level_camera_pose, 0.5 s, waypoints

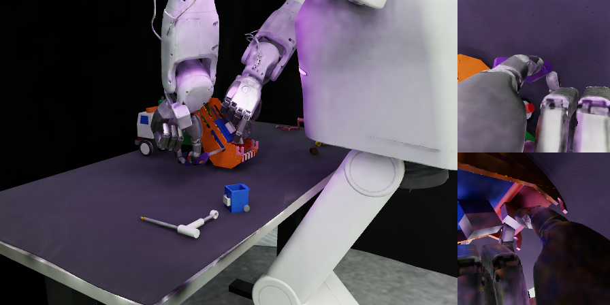R 29 260 1087, -17 98 11, 58 1 81, 7, tips -35 -87 194, -32 -100 192, -18 -75 99, 1 -78 91, 19 -87 80. L -99 291 992, 23 97 -9, -82 25 51, 12, tips -39 85 193, -39 105 193, -17 75 101, 3 76 93, 21 82 84. Camera 338, 0 26 97, 100 0 0
R507565522483598511558501581007t500500500i500500500m500500500r500500500l500500500 L475573498523597491418525551012t500500500i500500500m500500500r500500500l500500500

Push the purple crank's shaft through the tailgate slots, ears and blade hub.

R507565522483598511558501581000 L477573500524597491417525551000
